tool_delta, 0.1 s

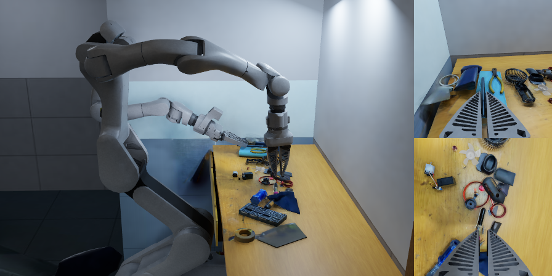R 266 740 1657, 6 100 -1, 99 -6 12, 16. L 167 772 2038, 90 42 -10, -11 0 -99, 9. Camera 817, 0 34 94, 100 0 0

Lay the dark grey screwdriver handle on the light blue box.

R491499510501501506499 L498501501500500500491
